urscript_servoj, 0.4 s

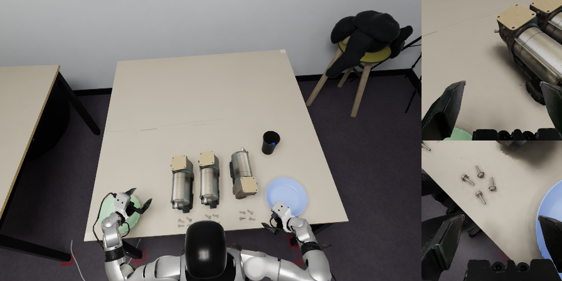R joints 60 -82 -42 -21 58 9 42, 183 -253 90, 48 47 -74, 69 -72 -1, 80. L joints 3 67 38 -7 -49 37 -53, 290 265 168, 76 -54 -35, -57 -82 2, 81. Camera -86 -8 1174, 52 -2 -85, -7 -100 -2
servoj([1.0544, -1.4238, -0.7326, -0.3667, 1.0140, 0.1574, 0.7349]) # right
rq_move(5) # right
servoj([0.0566, 1.1700, 0.6637, -0.1177, -0.8558, 0.6481, -0.9324]) # left
rq_move(2) # left

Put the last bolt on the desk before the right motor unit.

servoj([1.0565, -1.4159, -0.7391, -0.3561, 1.0135, 0.1601, 0.7410]) # right
rq_move(0) # right
rq_move(0) # left
